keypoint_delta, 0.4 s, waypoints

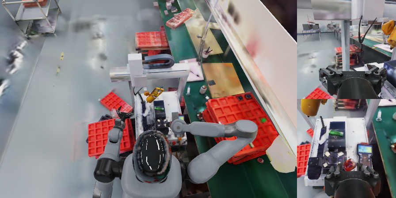R 159 1209 541, -3 88 47, 100 0 6, 45. L -184 1226 702, 20 26 95, 98 0 -20, 102. Camera 1407, -1 85 53, 100 1 0

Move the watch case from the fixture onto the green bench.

R631529448528505494485504487
